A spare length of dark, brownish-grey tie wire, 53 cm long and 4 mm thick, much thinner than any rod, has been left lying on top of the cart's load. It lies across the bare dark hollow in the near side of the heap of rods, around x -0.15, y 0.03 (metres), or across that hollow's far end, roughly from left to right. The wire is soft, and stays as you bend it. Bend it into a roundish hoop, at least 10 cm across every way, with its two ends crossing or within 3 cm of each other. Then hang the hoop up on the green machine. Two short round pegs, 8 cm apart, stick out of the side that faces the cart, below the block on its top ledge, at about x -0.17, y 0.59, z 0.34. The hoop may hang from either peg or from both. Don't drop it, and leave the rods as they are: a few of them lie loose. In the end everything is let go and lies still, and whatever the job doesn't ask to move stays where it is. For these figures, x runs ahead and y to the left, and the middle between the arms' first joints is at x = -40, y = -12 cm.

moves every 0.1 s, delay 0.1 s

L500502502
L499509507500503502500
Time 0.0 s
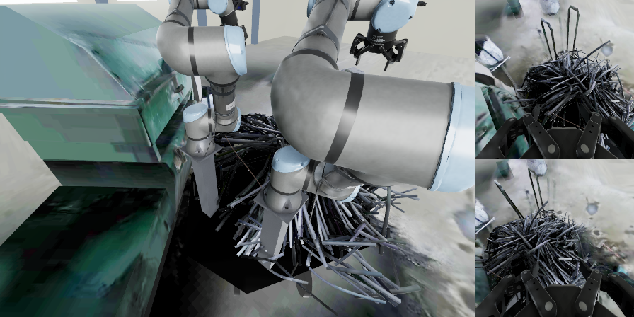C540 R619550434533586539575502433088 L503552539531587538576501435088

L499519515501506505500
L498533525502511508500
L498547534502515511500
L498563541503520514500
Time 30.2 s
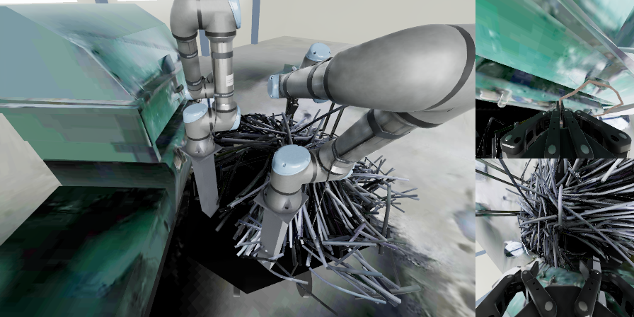C540 R563607474490587548486547413088 L425628545430565529496456590005

L492500499501497501496
L493500499
L493500499501498501496
L494500500
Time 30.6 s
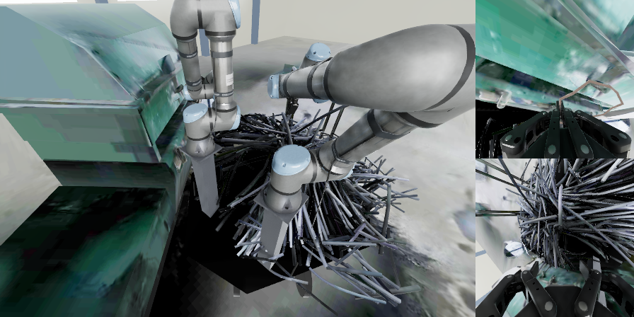C540 R563607474490587548486547413088 L423628544428564528494455589005

L494500500501498501496
L495501499
L495501499501498501496
L495500499
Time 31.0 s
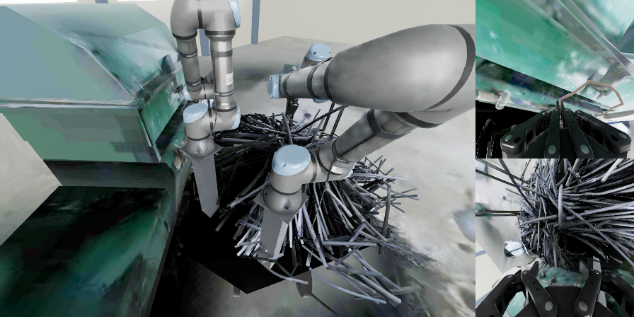C540 R563607474490587548486547413088 L422628544428563527493454589005

L495500499
L495500499501499501496
L495501499
L495501499501499501496
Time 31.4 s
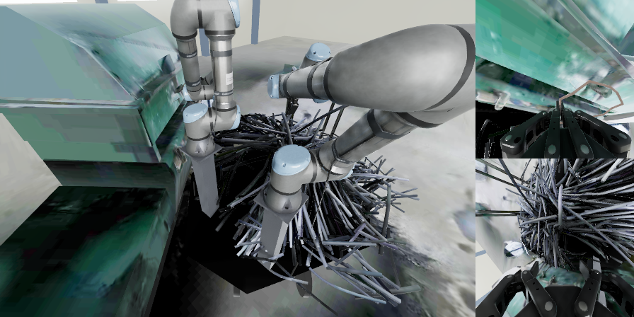C540 R563607474490587548486547413088 L421628544427563527493453588005

L495501499
L496501499501498501496
L497500499
L498500499
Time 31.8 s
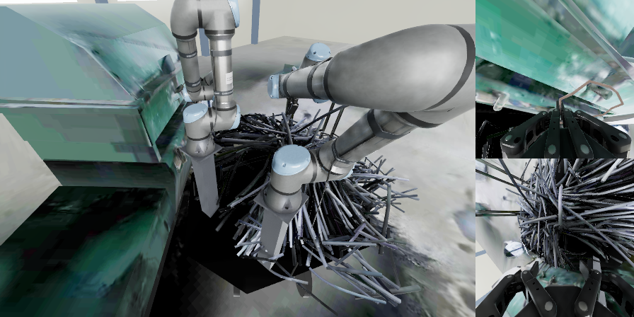C540 R563607474490587548486547413088 L420628544426562527492452588005

hold
hold
hold
hold
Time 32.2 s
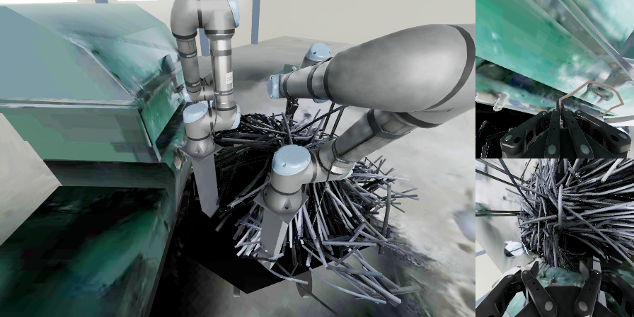C540 R563607474490587548486547413088 L419628544426562526491452587005

hold
L495504501
L491507501
L486511502
L483513501
L484513501
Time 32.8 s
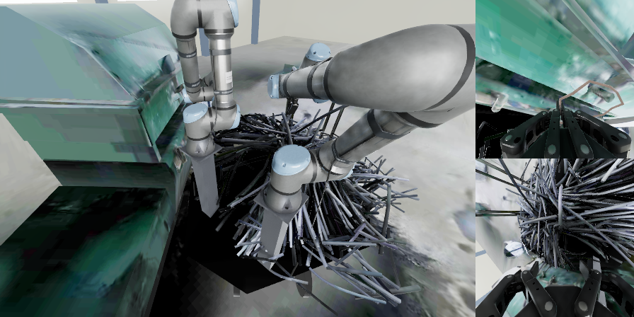C540 R563607474490587548486547413088 L417629544426561527491452587005

L483513501
L482513501
L481513500
L482512500
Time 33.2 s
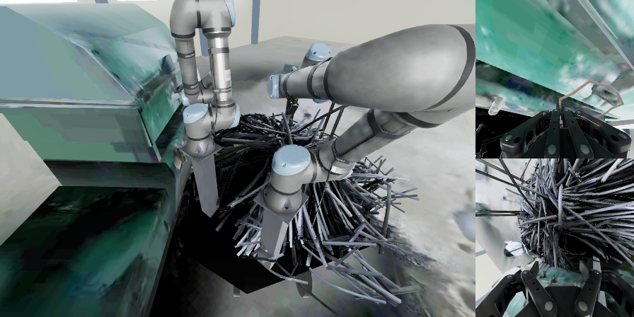C540 R563607474490587548486547413088 L413632545426561527491452587005

L481512500
L481512500
L480513500
L480512500
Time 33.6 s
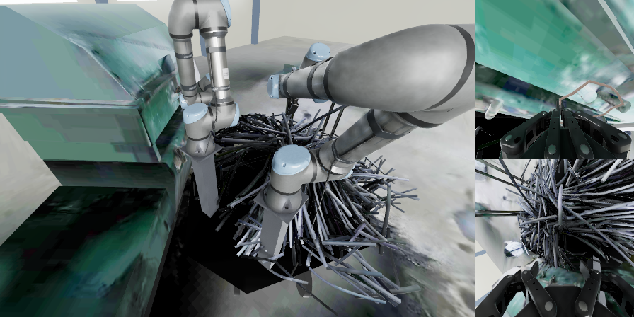C540 R563607474490587548486547413088 L409635545426561527491452587005

L480512500
L481512500
L482511500
L483511500
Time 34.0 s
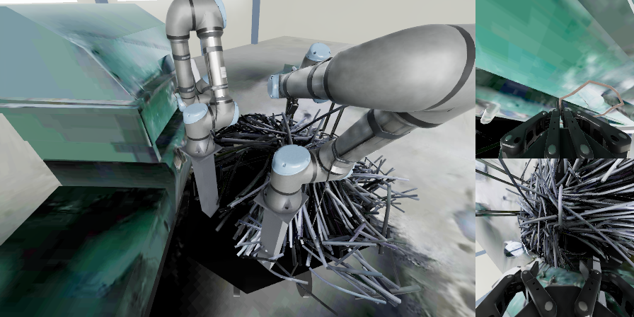C540 R563607474490587548486547413088 L404637545426561526491452587005

L486508500
L488508501
L490509502
L492509503
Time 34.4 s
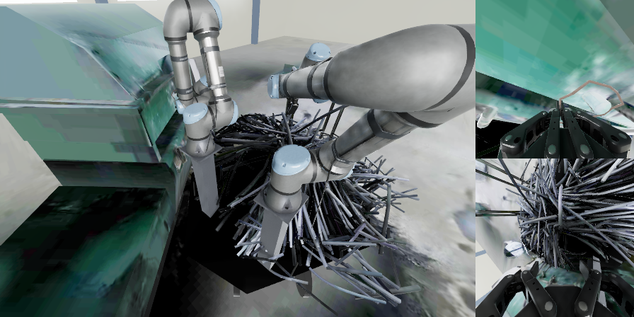C540 R563607474490587548486547413088 L400640545426561526491452587005

L493509503
L493509503
L495508504
L496508504
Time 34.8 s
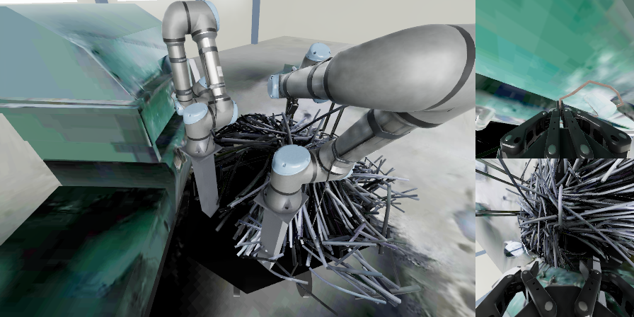C540 R563607474490587548486547413088 L398642546426561526491452587005

L497507504
L498507504
L499506503
L499506503
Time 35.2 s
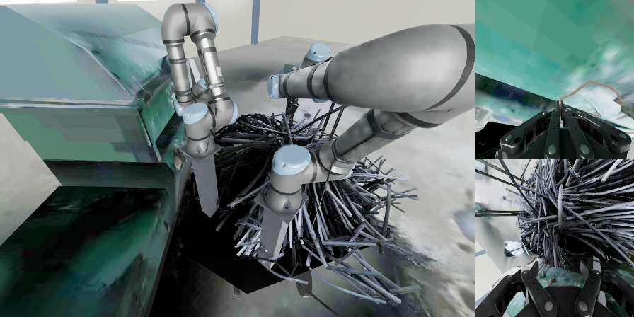C540 R563607474490587548486547413088 L398644547426561526491452587005

L499505503
L500504502
L500504502
L500504502
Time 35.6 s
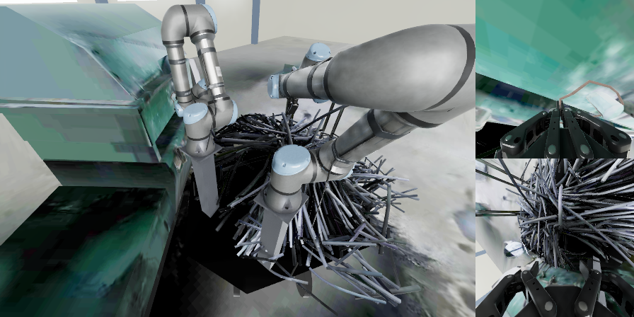C540 R563607474490587548486547413088 L397645548426561526491452587005

L500504502
L500504502
L500503502
L500503502
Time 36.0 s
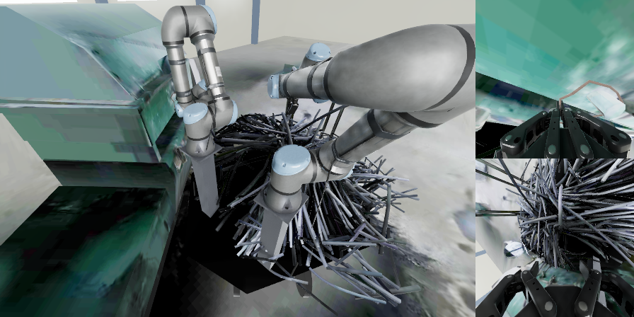C540 R563607474490587548486547413088 L397646548426561526491452587005

L500503503
L500503503
L501504503
L501503502
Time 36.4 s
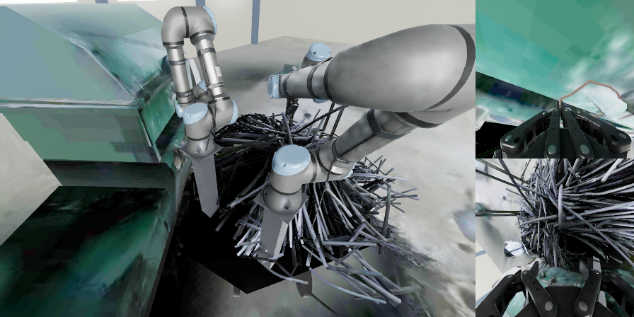C540 R563607474490587548486547413088 L397647549426561526491452587005

L501503501
hold
hold
hold
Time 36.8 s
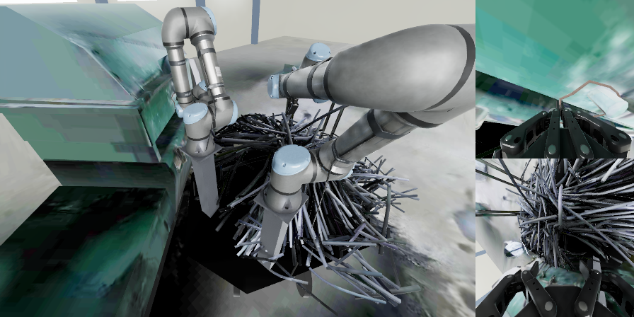C540 R563607474490587548486547413088 L397647549426561526491452587005

hold
hold
L500499500500500500522
L500499500500500500522
L501499500500500500524
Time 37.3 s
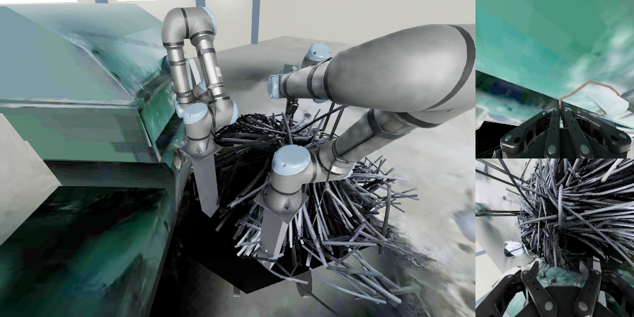C540 R563607474490587548486547413088 L397647549426561526491452587005

L501498500500500500524
L504496499500500500520
L506494497500500500505
L513485495500500500507
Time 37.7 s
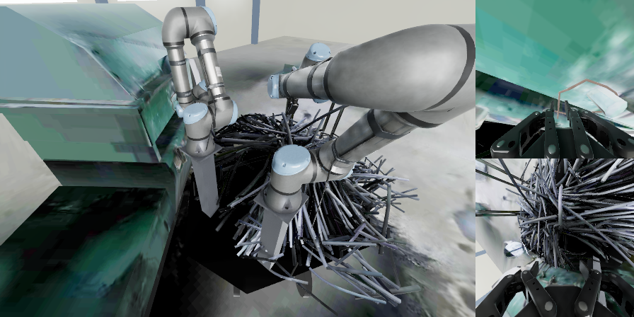C540 R563607474490587548486547413088 L398647549426561527491452587028

L520478492500500500506
L529465489500500500531
L537454486500500500530
L543445484499500500540
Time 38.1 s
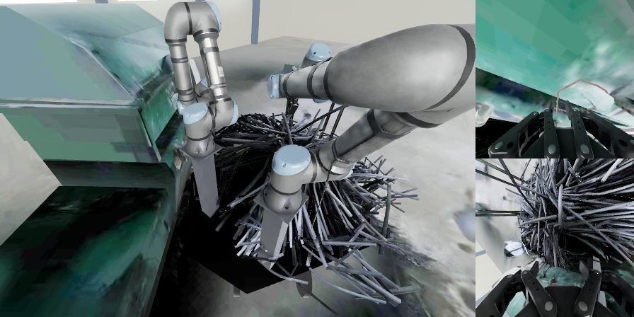C540 R563607474490587548486547413088 L402642548426561527491452587033

L547439482499500500540
L537452485500500500540
L526467489500500500531
L515481493500500500523
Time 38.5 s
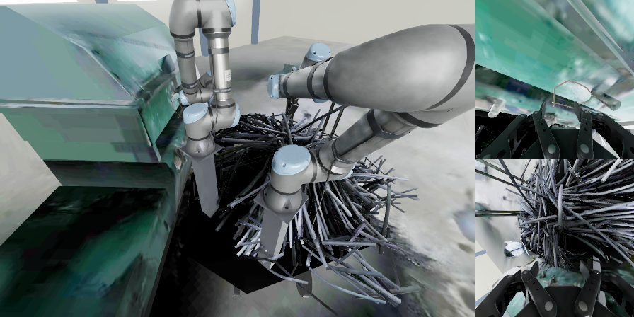C540 R563607474490587548486547413088 L412629544426562526491452587070

L507491496500500500515
L503496499500500500510
L501498500
hold
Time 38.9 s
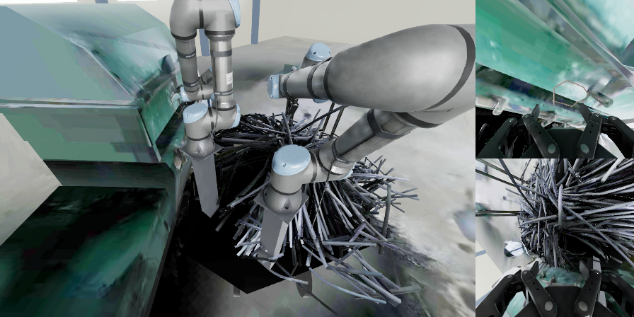C540 R563607474490587548486547413088 L415625543426562526491452587088

hold
hold
hold
hold
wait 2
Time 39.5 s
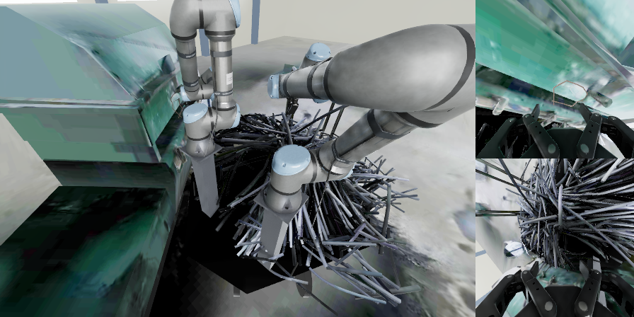C540 R563607474490587548486547413088 L415625543426562526491452587088

hold
hold
hold
hold
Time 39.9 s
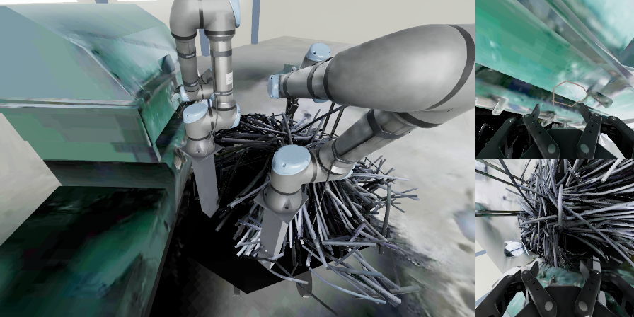C540 R563607474490587548486547413088 L415625543426562526491452587088

hold
hold
hold
hold
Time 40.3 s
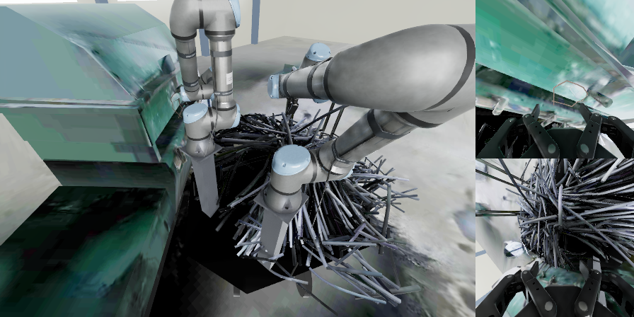C540 R563607474490587548486547413088 L415625543426562526491452587088

done
